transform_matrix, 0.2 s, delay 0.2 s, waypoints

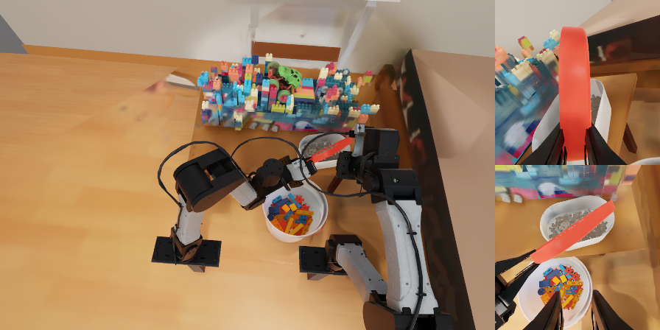R 220 -221 255, 66 2 -75, 0 -100 -3, 25. L 281 -143 140, 59 -80 -10, -75 -51 -42, 17. Camera -179 37 891, 50 2 -87, 6 -100 1
right matrix: 0.753 -0.003 0.658 0.220 -0.020 -1.000 0.019 -0.221 0.658 -0.028 -0.753 0.255; gripper: 0.025
left matrix: -0.289 -0.750 0.595 0.281 -0.326 -0.507 -0.798 -0.143 0.900 -0.424 -0.098 0.140; gripper: 0.017

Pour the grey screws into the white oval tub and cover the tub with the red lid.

right matrix: 0.762 -0.001 0.647 0.223 -0.005 -1.000 0.005 -0.222 0.647 -0.007 -0.762 0.248; gripper: 0.026
left matrix: 0.000 -0.827 0.563 0.304 -0.065 -0.561 -0.825 -0.134 0.998 -0.037 -0.054 0.158; gripper: 0.000
